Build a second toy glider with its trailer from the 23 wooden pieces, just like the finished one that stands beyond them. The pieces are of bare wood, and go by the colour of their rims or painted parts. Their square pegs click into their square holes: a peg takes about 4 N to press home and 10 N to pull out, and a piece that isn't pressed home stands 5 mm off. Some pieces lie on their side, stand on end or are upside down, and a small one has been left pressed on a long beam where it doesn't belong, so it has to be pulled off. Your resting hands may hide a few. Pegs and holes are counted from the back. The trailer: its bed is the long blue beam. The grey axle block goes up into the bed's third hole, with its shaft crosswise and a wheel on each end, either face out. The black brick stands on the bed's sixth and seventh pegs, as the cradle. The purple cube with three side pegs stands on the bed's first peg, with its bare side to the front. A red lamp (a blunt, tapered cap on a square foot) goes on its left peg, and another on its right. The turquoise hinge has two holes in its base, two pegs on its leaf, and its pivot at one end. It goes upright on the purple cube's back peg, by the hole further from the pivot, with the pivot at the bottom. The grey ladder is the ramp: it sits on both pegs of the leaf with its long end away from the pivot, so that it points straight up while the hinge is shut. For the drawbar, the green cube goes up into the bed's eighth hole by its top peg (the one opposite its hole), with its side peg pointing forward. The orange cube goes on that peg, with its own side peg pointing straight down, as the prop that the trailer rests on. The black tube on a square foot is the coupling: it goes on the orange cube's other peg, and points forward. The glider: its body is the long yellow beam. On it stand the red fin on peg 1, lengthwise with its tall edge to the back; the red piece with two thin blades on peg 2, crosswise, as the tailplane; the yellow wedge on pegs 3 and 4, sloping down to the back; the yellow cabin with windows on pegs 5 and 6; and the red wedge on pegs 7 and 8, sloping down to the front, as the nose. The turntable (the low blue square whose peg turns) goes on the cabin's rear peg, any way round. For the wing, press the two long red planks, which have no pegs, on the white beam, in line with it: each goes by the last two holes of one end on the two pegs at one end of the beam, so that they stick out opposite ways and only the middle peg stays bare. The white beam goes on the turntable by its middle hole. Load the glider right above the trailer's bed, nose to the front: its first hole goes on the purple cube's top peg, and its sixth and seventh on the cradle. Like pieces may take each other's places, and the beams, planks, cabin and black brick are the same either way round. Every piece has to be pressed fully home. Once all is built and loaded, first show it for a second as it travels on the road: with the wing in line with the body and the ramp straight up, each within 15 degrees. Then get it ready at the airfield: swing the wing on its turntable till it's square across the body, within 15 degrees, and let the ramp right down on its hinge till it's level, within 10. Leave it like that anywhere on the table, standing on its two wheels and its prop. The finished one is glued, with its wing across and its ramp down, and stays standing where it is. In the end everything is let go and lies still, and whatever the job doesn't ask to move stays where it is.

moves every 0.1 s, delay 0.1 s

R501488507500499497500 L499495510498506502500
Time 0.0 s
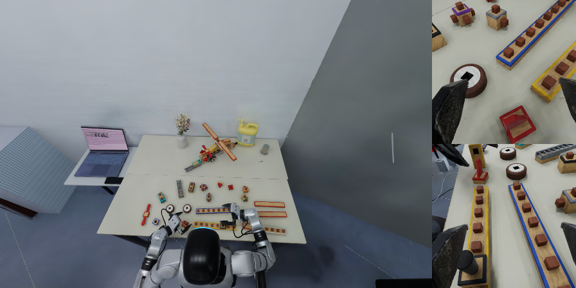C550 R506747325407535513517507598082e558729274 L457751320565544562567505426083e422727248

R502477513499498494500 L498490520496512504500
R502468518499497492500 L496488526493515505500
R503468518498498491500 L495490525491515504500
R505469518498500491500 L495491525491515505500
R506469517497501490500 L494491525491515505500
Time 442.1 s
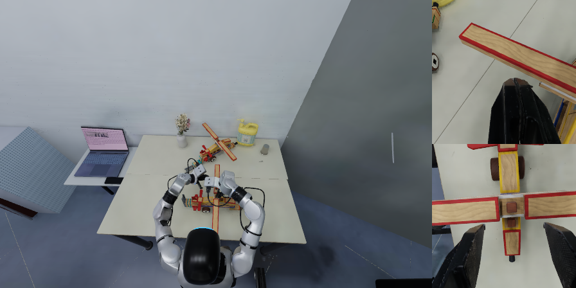C550 R501711341475597502510501599051e536666303 L485716364570560539547503412000e434698309

L472507472493501508500
L471509472493500509500
L470511472493500509500
L469511472493500509500
L469510473492500509500
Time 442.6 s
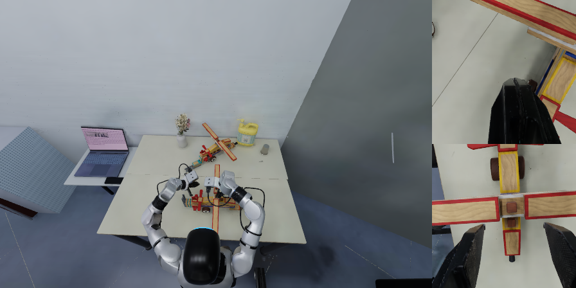C550 R501711341475597502510501599051e536666303 L473718354561571535546503411000e425695303

L469510473492500509500
L469511473492500509500
L470510475493500508500
L480508482495500505500
L490515491497499502500
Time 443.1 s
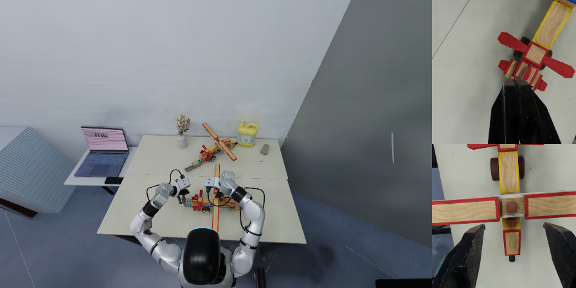C550 R501711341475597502510501599051e536666303 L460722344551582527545502411000e418693296

L496519497
L497519500
L499514502
L499512502
L499510502
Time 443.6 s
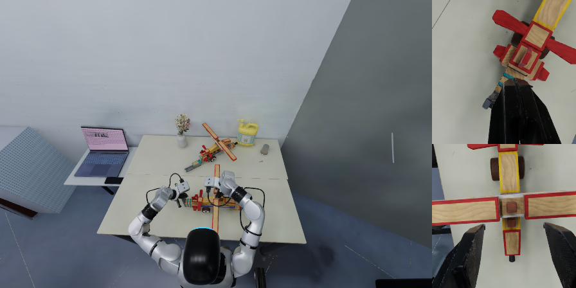C550 R501711341475597502510501599051e536666303 L459729343550582527545501411000e416695294

L499509501
L499508501
L499509501
L499508501
L499505501
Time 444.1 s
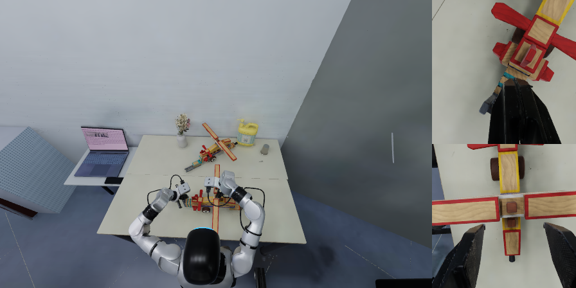C550 R501711341475597502510501599051e536666303 L459732343551582527545501411000e416697294

L499502501
L498501501
L498501501
L498501500
L498502500
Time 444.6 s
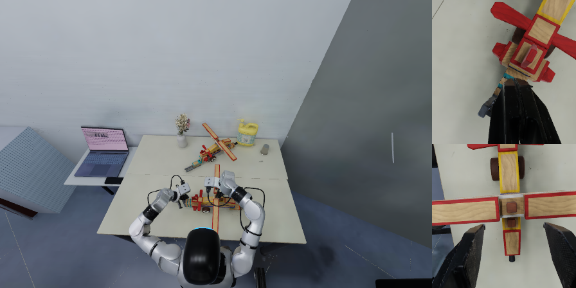C550 R501711341475597502510501599051e536666303 L460733343551582527545501411000e416697294

L498501500
hold
hold
L494500501
L488500501
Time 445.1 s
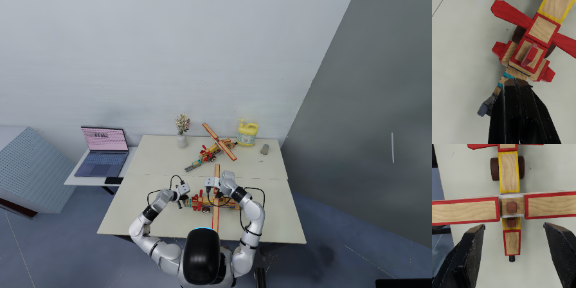C550 R501711341475597502510501599051e536666303 L459733344551581527546501411000e416698293

L480502501500498500500
L474505501500496501500
L473507501500494501500
L474506501500494501500
L476507501500494501500
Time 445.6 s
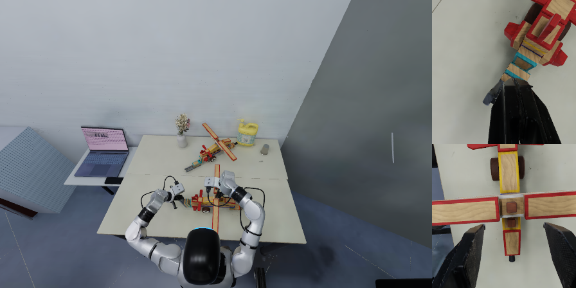C550 R501711341475597502510501599051e536666303 L450735344550581529551500414000e413697289

L476509501501494501500
L477511502501493501500
L477512502501493501500
L480514502501493501500
L480515502501493501500
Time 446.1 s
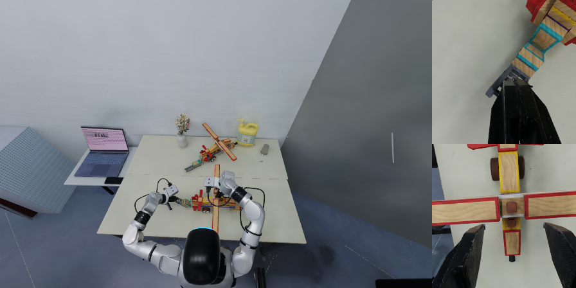C550 R501711341475597502510501599051e536666303 L440741344546582534559500419000e412698285

L482516502501494500500
L483516502501494500500
L486517502501493500500
L489518502501493500500
L491519501500494500500
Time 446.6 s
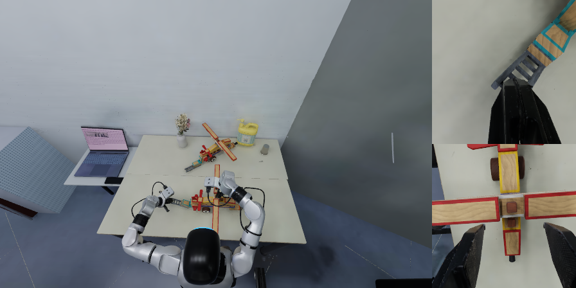C550 R501711341475597502510501599051e536666303 L434749345542582539567501426000e411701283

L492519501500494500500
L493520501500493500500
L494522501500493500500
L496520501500494500500
L498518501500495500500
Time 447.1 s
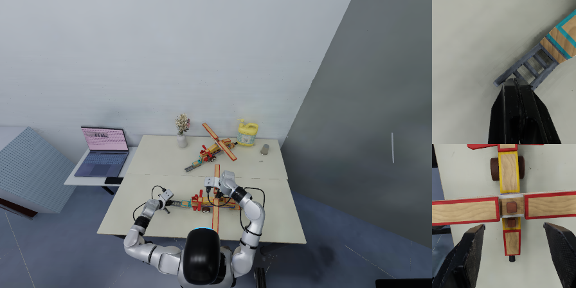C550 R501711341475597502510501599051e536666303 L431758346539582543574500432000e411705283

L498515500500496500500
L499510499
L499508499500498500500
L500508499500498500500
L501509499500497500500
